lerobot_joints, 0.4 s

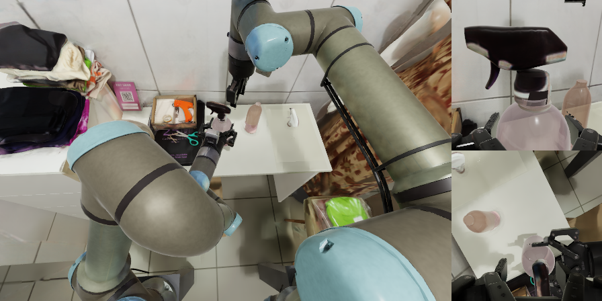R joints 100 -72 70 -89 -90 -51, 594 -31 323, 0 1 -100, -88 47 0, 62. L joints 44 -54 130 -241 -64 174, 599 15 177, 92 -33 -23, -34 -94 0, 79. Camera 145 51 806, 46 -6 -89, -6 -100 3
{"right_j1.pos": 99.7, "right_j2.pos": -72.0, "right_j3.pos": 70.3, "right_j4.pos": -89.2, "right_j5.pos": -90.1, "right_j6.pos": -51.5, "right_grip.pos": 71, "left_j1.pos": 44.4, "left_j2.pos": -54.4, "left_j3.pos": 130.1, "left_j4.pos": -241.2, "left_j5.pos": -64.5, "left_j6.pos": 174.1, "left_grip.pos": 90}

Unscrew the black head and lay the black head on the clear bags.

{"right_j1.pos": 102.7, "right_j2.pos": -71.3, "right_j3.pos": 76.0, "right_j4.pos": -95.7, "right_j5.pos": -90.1, "right_j6.pos": -52.9, "right_grip.pos": 71, "left_j1.pos": 44.9, "left_j2.pos": -45.9, "left_j3.pos": 128.9, "left_j4.pos": -249.0, "left_j5.pos": -70.3, "left_j6.pos": 175.7, "left_grip.pos": 45}
